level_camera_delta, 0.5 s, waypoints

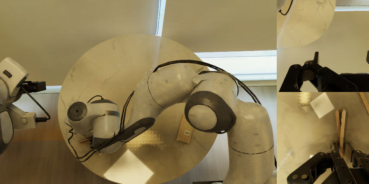R -196 1104 283, 1 100 0, 25 0 -97, 21. L -350 705 350, -2 85 52, -100 0 -5, 87. Camera 1117, 0 91 42, 100 0 0

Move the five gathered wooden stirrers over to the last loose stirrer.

R499504499499501500486
